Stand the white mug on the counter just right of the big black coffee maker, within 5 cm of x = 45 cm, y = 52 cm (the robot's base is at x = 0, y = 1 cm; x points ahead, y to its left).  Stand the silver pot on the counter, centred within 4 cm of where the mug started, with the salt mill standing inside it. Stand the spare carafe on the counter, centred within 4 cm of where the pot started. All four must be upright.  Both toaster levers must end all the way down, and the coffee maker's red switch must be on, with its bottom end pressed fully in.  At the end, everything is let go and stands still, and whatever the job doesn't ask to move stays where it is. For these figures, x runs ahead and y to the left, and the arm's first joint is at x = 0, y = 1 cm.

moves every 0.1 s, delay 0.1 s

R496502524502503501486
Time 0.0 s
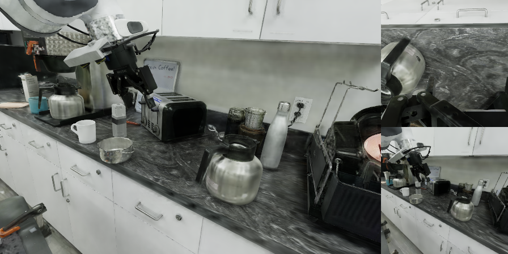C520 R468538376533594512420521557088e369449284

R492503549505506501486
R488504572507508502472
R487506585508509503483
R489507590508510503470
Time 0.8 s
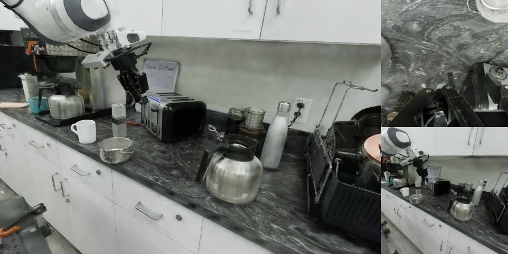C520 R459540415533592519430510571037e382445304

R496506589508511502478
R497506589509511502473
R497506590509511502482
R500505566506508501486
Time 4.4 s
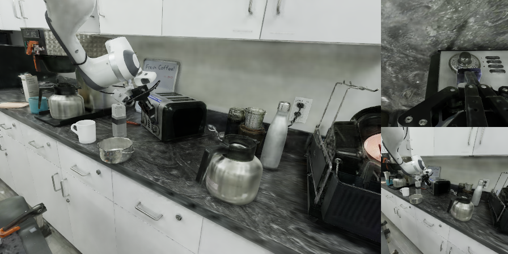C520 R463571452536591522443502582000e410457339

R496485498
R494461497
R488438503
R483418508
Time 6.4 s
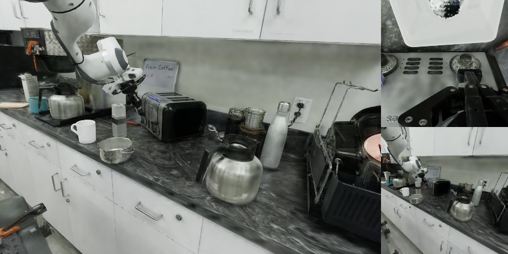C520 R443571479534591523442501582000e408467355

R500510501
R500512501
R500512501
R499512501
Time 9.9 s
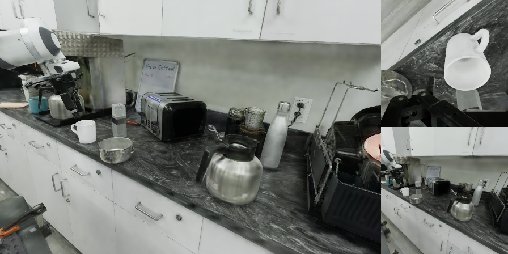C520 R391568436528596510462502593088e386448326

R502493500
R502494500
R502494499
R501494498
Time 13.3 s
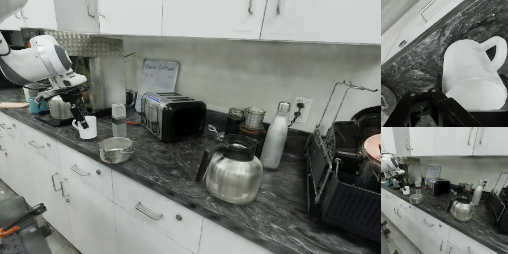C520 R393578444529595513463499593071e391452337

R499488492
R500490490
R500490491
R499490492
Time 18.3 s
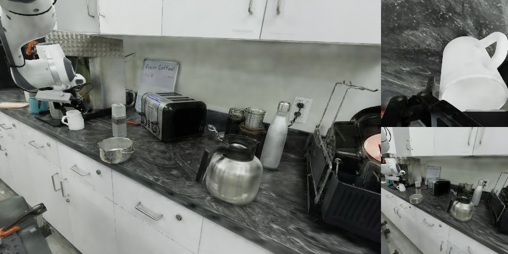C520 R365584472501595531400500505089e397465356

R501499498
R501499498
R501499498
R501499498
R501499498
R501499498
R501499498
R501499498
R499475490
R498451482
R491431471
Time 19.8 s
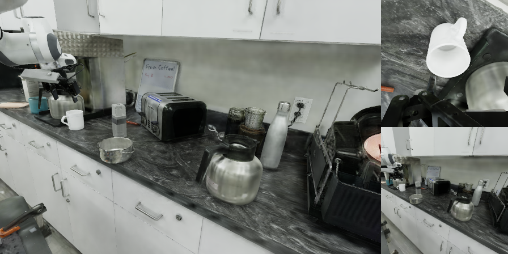C520 R355557466499593536400496507076e390454339

R463443446511504499475
R459446450513505500461
R456447453515506501466
R453445463516507502460
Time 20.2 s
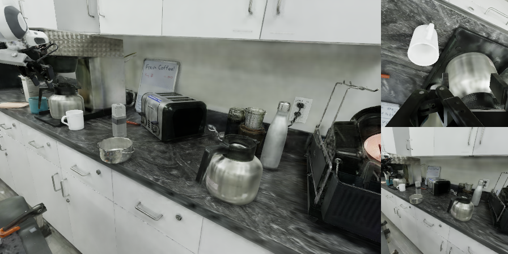C520 R341539453500589546401495509047e379447319

R451443473516507502465
R453440489515507503463
R453439503514506503472
R457437521512505502482
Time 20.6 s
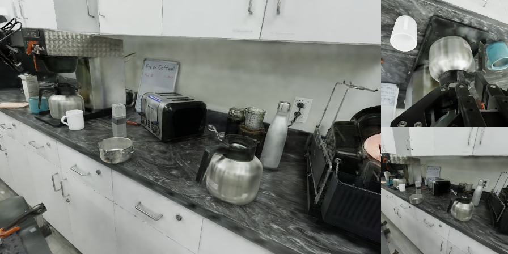C520 R324522447501580559402490514009e371446306

R460437535510504502491
R465438548507504502500
R466439557505503503500
R467440565503502505500
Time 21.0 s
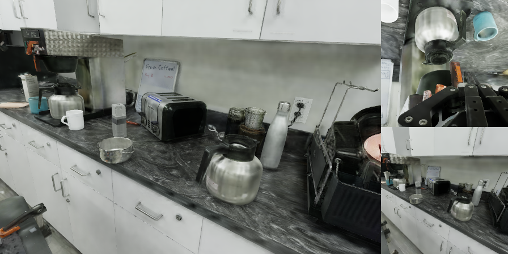C520 R313505455507572569402492517000e371447311

R468440571502502508500
R478458558499501509500
R486481541496500509500
R493498523495500507500
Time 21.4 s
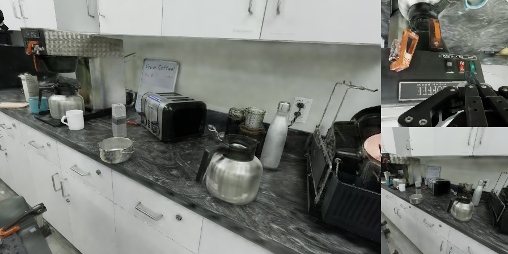C520 R307489470505568573402488518000e380450330

R496501511496500504500
R497498504
R497495502
R498496502
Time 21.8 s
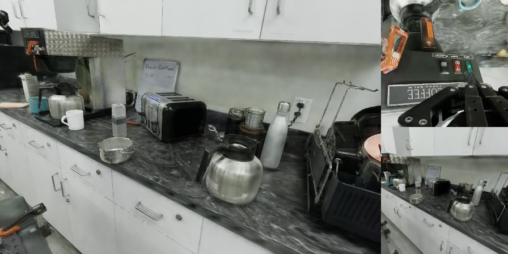C520 R306490472503571571403486519000e383452337

R500498502
R501501502
R501502502
R501502501
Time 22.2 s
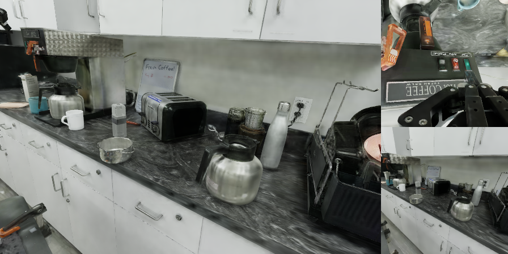C520 R305489473503571570403485519000e383453338

hold
hold
hold
hold
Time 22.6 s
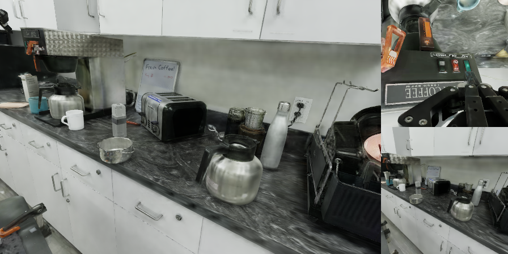C520 R305490473502571570403485519000e383453339

R502499500
R502499500
R502499500
hold
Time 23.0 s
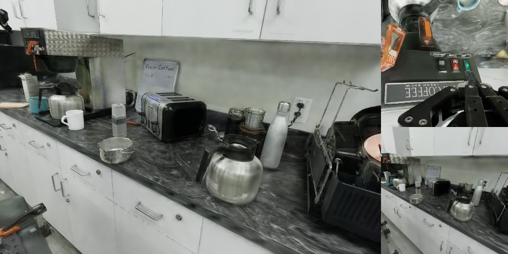C520 R305490473503571570403485519000e383453339

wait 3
R500513506
R499526514
R499528514
R495538519
R492543522500499502500
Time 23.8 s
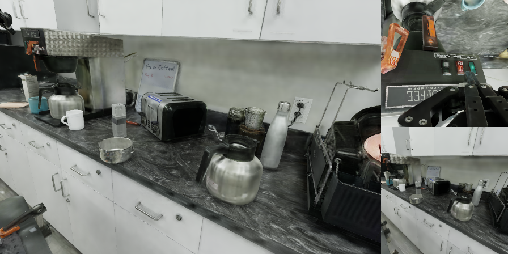C520 R307495476505571570403488519000e384455342

R490536519501499503500
R491529518501498503500
R493522517501499504500
R495514517501499503500
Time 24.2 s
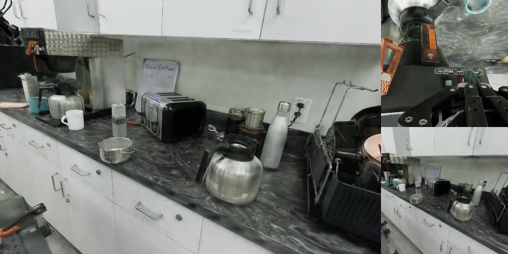C520 R308504481504571570402488518000e384458346

R496510517501500503500
R497507517501500503500
R497505518501499503500
R497505518501499503500
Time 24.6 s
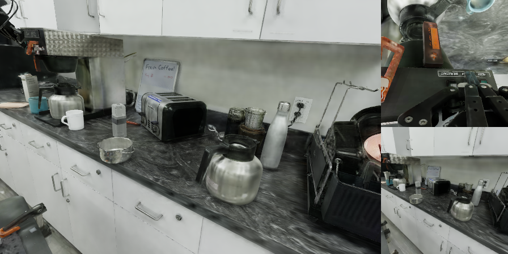C520 R310505485505571570403488519000e385459349

R497505519501498503500
R495505515501498502500
R492505511501498502500
R492505509
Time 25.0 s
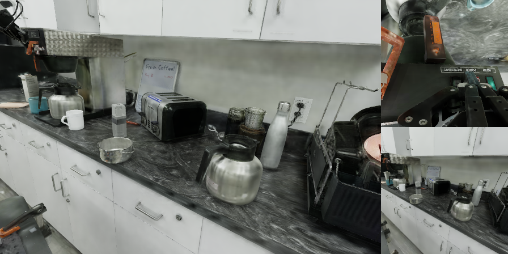C520 R311505487504571570403487519000e385460350

R493505509
R493505509
R493505509
R493505509
R493504509
R485505496
R478506483
R473506475
R475490469
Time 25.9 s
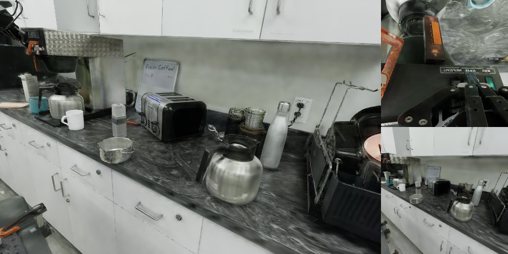C520 R309505486503571570403486518000e384460349

R485473467
R498457467
R506449466
R509465472
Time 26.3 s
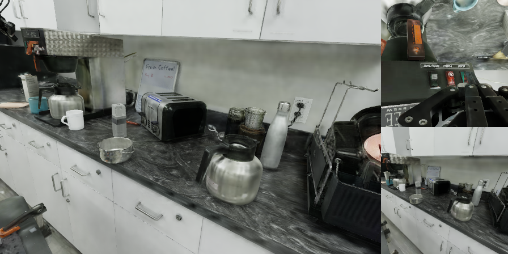C520 R303494479499570572403483516000e383457345

R509483479498502498500
R507500486498502498500
R506509490497501499500
R505512491497501499500
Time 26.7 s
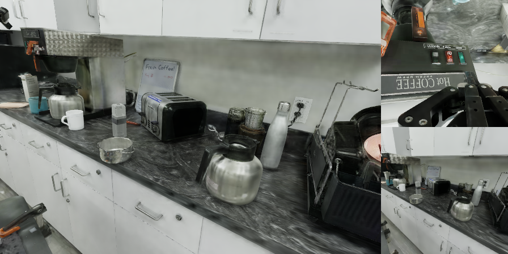C520 R304488476501569572403484517000e382454340

R505511492497501499500
R503507492
R502502493
R501499495
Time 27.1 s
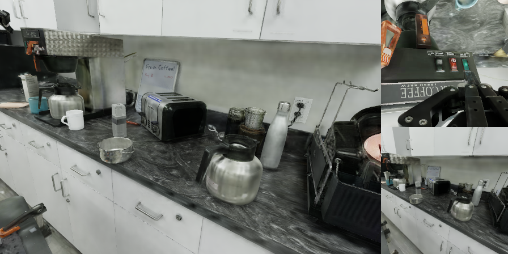C520 R305491475501571571403485517000e382453339

R501498497
hold
hold
hold
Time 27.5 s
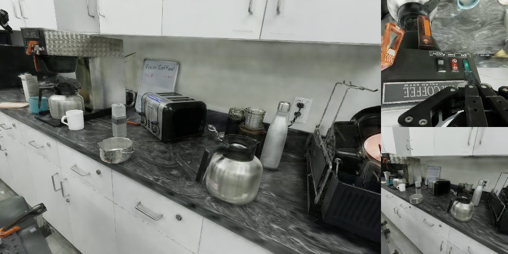C520 R305490474502571571403486518000e382453338

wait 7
R498514508
R498527515
R497527515
R495533520
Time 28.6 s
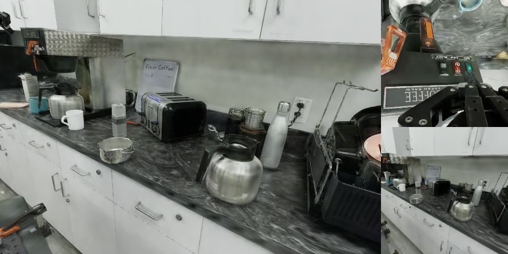C520 R306495475503572569403487518000e382454340

R493533522
R491529521503499502500
R492522521503499502500
R494516521503499502500
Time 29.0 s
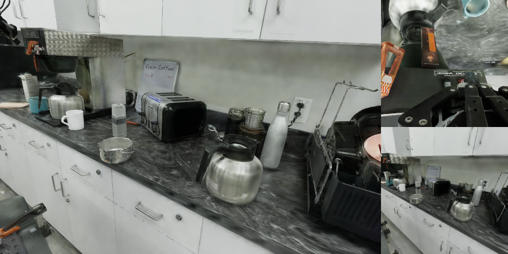C520 R307504479504573569403488519000e383457345

R496508521503499502500
R497503522503499503500
R495499518503499503500
R495498518504499502500
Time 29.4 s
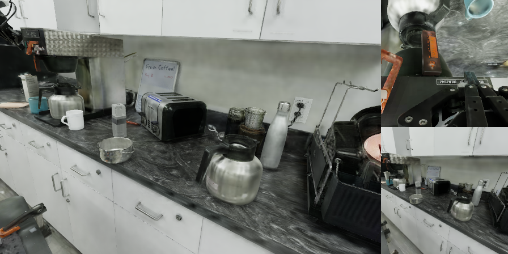C520 R309507483504573568403487520000e383458348

R495497517504498501500
R495497517504498501500
R495498517503498501500
R496498518503498501500
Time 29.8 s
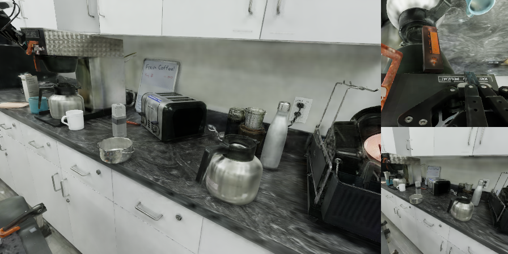C520 R310507485504573569403487520000e383459349

R496498518503498501500
R495498516503497501500
R493498513503497501500
R492498512503497501500
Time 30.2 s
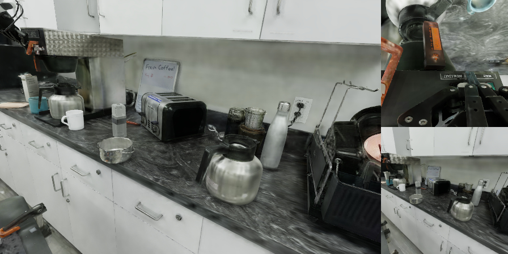C520 R311507487504573569403486520000e384460350

R492498511503497501500
R492498511503497500500
R492498511503497500500
R494498510503498500500
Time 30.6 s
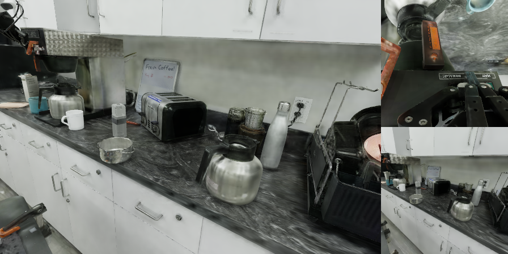C520 R310507487503572569403486519000e383460350

R496498509
R498498508
R498498508
R498498508
R498498508
R498498508
R498498508
R498498508
R498498508
R498498508
R498498508
R491499495
R484499481
R480500473
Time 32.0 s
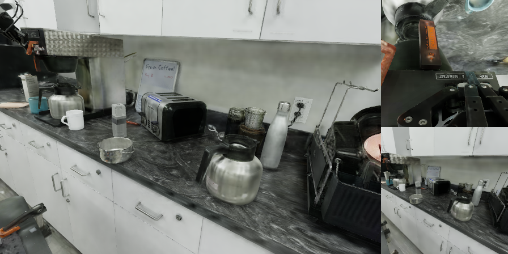C520 R308507487502572570403486518000e383460350

R485484467
R497468464
R506452464
R512446462499503499500
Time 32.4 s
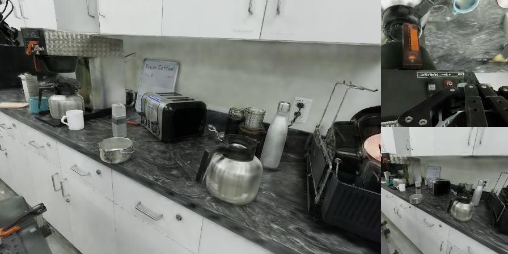C520 R301499482498570572403483514000e381458347

R515463468498503497500
R514483474498504496500
R512500481497503497500
R510510485496503497500
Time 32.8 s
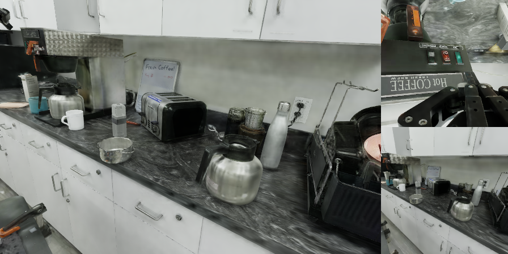C520 R303487478499568573403483515000e381454340

R510513486496503498500
R509511486496502498500
R507507487497502498500
R506502490499502498500
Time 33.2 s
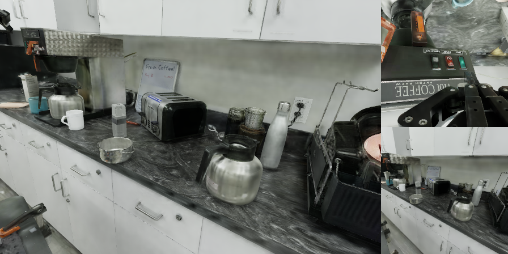C520 R304490476500571571403484516000e381453339

R504499493
R502498496
hold
hold
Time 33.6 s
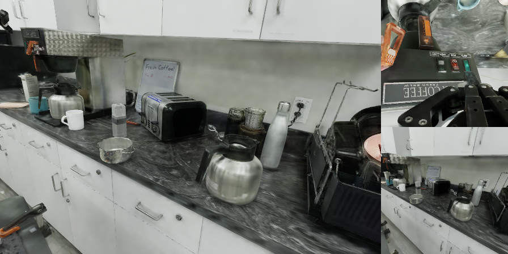C520 R305490473503571571403486517000e380452337

R499500503
R498501503
R498501503
R497501502
R497501502
R497501502
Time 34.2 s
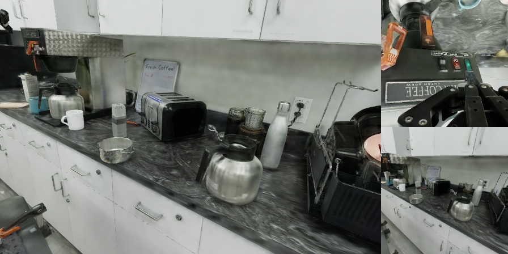C520 R306490474503571571403486518000e380452336

R497501502
R515505480496495499500
R528507463493491497500
R534506461494491496500
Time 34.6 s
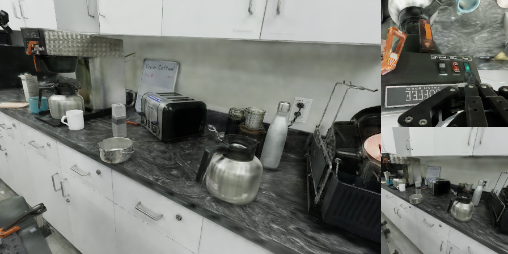C520 R306492470497575566402483514000e380451332

R547507455496493492500
R542507461499495491500
R552510452499493491500
R564512447498491490500
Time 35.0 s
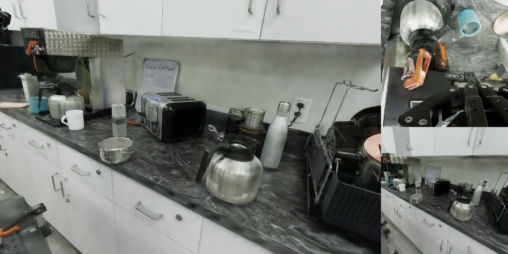C520 R315496459493581559401487507000e375447315

R574516441496489491500
R579519440495488491514
R578525438494486492500
R577532440491484492507
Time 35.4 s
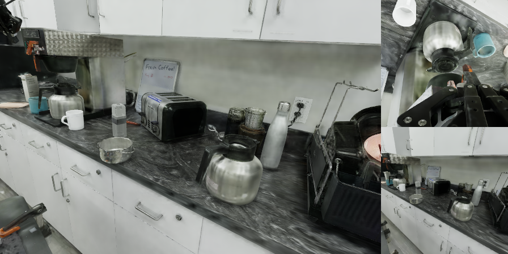C520 R337503444493586551400494496012e371447297

R575536442490483492500
R573540447489483493504
R571542451488482493506
R569545455488482494510
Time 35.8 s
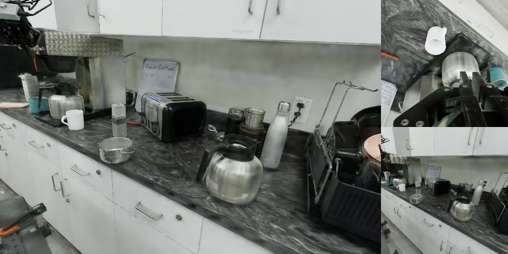C520 R360515430493592539402500482018e374447286

R568546459489482494500
R567546462489482495510
R567547464489482495505
R569547466488482494510
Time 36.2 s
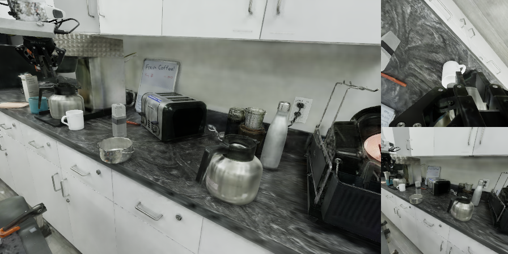C520 R382530419492596525405501468027e378447285

R571548468488482493506
R572550470486480492512
R573553472485479491508
R571556474486480492510
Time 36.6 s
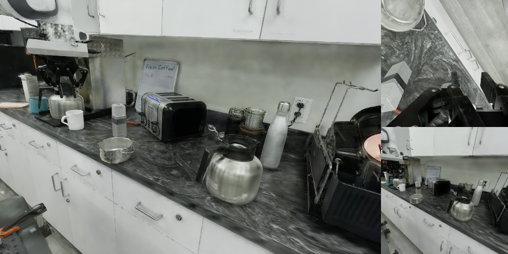C520 R403545408495599511412501452040e381446289

R568558476487483494500
R558565482491488496500
R549571488496492497500
R532553495499494497500
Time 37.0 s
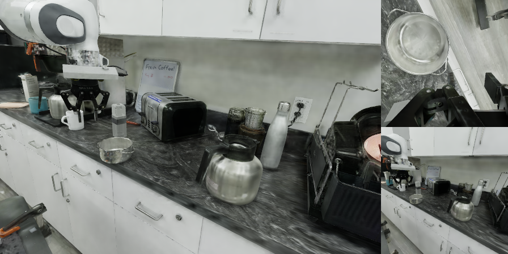C520 R421563400497600499418498443044e385445299

R518532499500495497500
R509511504501495497500
R506499506502496497500
R506495506503496497500
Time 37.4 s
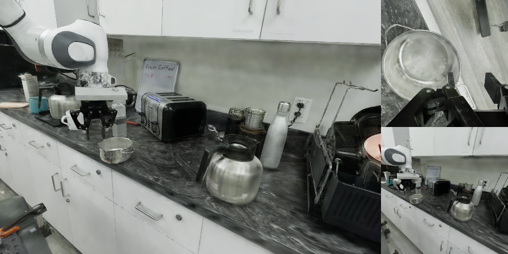C520 R424572399498600498419497442044e388445306

R506495506503496497500
R504495504502497498500
R502496502
R501497500
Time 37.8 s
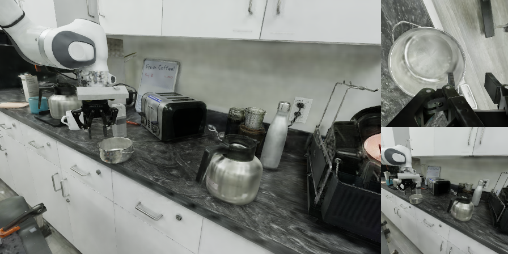C520 R425572400500600499420499440044e388445306

hold
hold
hold
hold
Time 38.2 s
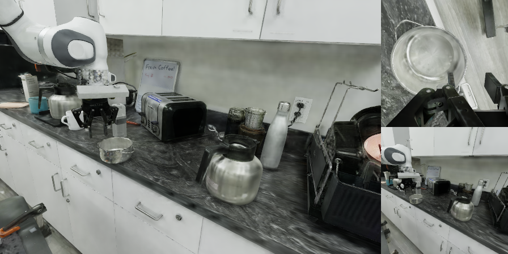C520 R425571400500600500420500439044e388445306

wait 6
R502515499
R503530500
R504541501
R505547503
R505543504
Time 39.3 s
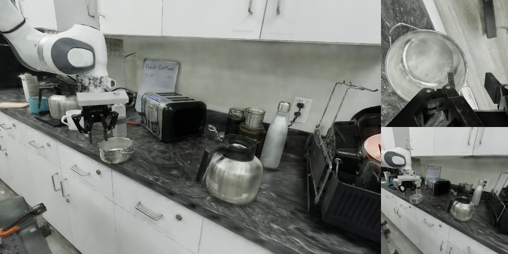C520 R425579399500600500420500440044e390445309

R504536505
R503524505500500500460
R502514505501500500460
R502507505501500500460
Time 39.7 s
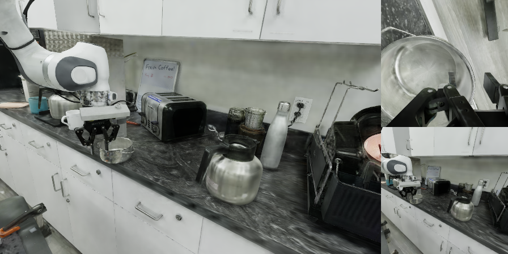C520 R426587399500600499420500440032e392446316

R502504505501500501468
R501503504501500501478
R501503504501500501488
R501504503
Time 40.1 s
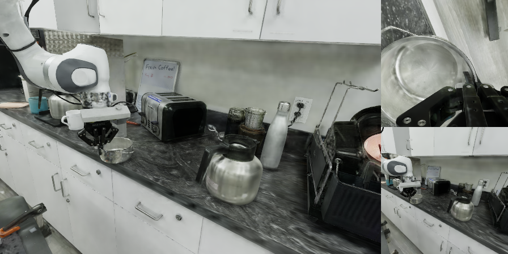C520 R426587400501600500421501439004e392446317

R500505501
R493485506
R487464510
R487464509
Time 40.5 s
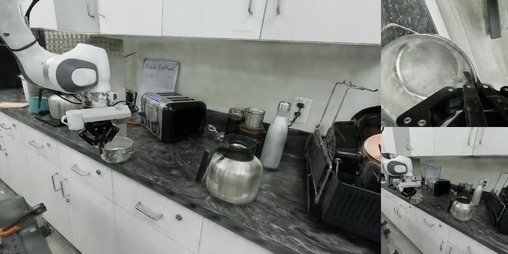C520 R426586401500600500421500439004e392446316

R488467508
R491476504
R492484500
R492487499
